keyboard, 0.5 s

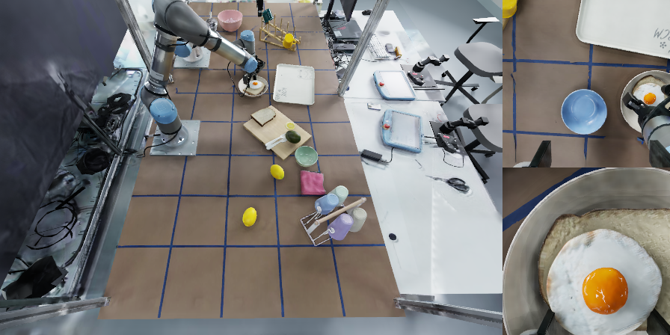R 8 995 1200, 8 99 -6, -53 -1 -85, 81. L 48 631 1350, 2 100 4, 6 4 -100, 88. Camera 1010, 0 87 49, 100 -1 0

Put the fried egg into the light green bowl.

R> r30 x40
